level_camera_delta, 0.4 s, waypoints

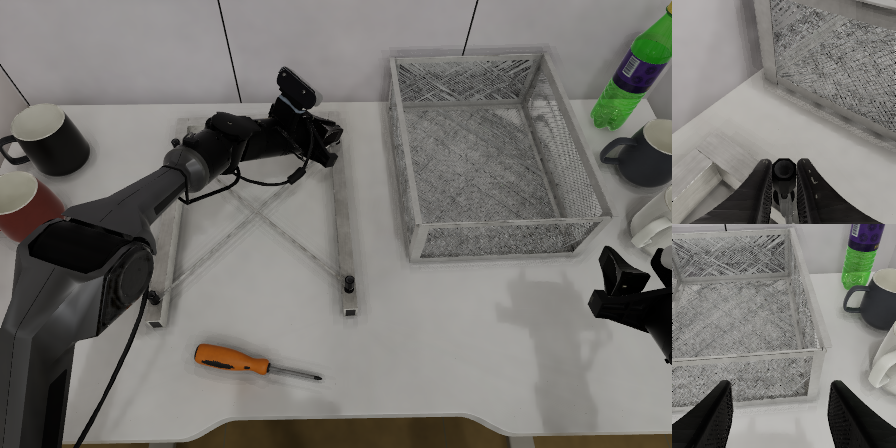R 323 448 239, 5 40 92, 100 1 -6, 48. L -6 579 554, 66 49 57, 65 2 -76, 12. Camera 643, 0 84 54, 100 0 0

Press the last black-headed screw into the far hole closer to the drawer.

R500500500500500500501 L500520500498499500488
